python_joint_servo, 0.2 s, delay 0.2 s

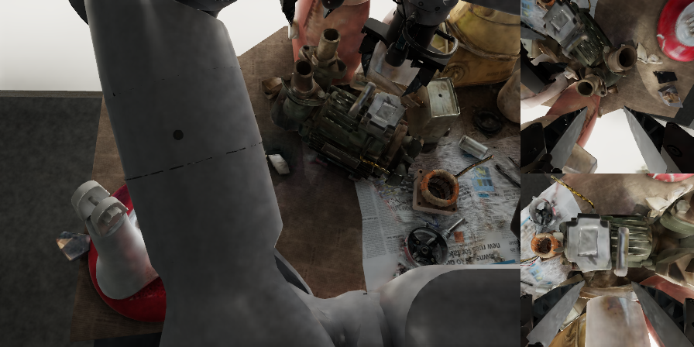R joints 7 -74 -30 -65 25 -16 70, 447 -40 156, -17 10 -98, 54 84 -1, 70. L joints 153 75 -134 -69 -24 -35 -63, 509 107 251, 2 0 -100, -30 95 -1, 55. Camera 2 200 838, 37 -3 -93, 0 -100 3
right.servo_j([0.116, -1.299, -0.532, -1.140, 0.443, -0.281, 1.224])
right.gripper.move(0.070)
left.servo_j([2.677, 1.304, -2.343, -1.201, -0.414, -0.610, -1.093])
left.gripper.move(0.055)

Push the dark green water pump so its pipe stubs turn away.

right.servo_j([0.138, -1.256, -0.529, -1.261, 0.455, -0.156, 1.188])
left.gripper.move(0.054)
